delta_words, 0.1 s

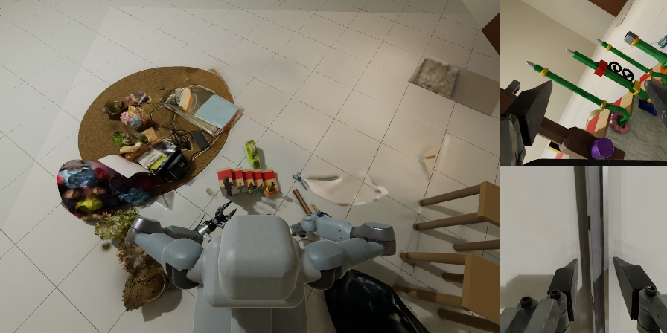R 352 1432 148, 1 100 -5, -17 5 98, 33. L -79 1211 279, 74 -9 66, 39 86 -32, 80. Camera 1453, 2 91 41, 100 -2 0

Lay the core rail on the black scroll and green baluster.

R right 1 down 3 near 1 tipaway 0 L right 0 open 1
